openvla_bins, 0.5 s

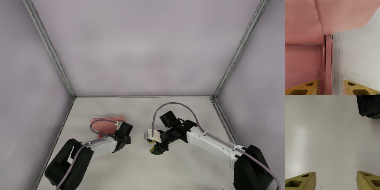R 45 266 741, -66 55 50, -4 -70 72, 40. L -124 261 895, -6 14 99, 99 -7 7, 21. Camera 861, 1 -70 -71

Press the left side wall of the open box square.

128 128 128 128 128 128 111 129 128 128 127 129 128 56
